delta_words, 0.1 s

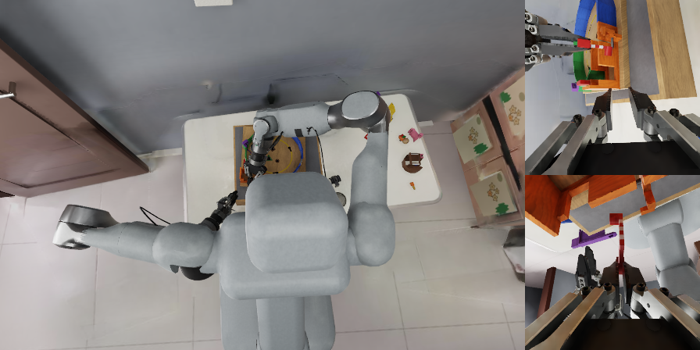R -54 1135 307, -22 74 -63, 91 -8 -40, 8. L -116 1175 293, 44 47 77, 1 85 -52, 20. Camera 1316, 0 95 31, 100 0 0

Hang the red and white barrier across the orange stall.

R left 2 down 6 tipaway 5 ccw 8 tipleft 1 close 8 L tipaway 0 open 1
